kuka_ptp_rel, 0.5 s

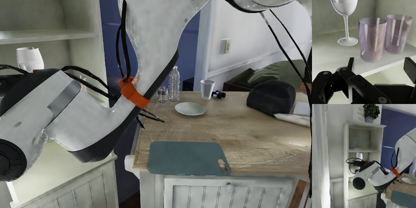R joints 25 28 17 -106 -101 105 -47, 677 276 251, 84 -52 -19, -53 -85 -2, 79. Camera 87 479 496, 61 -68 -40, -74 -67 0

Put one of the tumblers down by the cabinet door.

PTP_REL {A1 0.18, A2 0.10, A3 -0.17, A4 0.12, A5 0.01, A6 -0.22, A7 0.19}
GRIP(79.2)
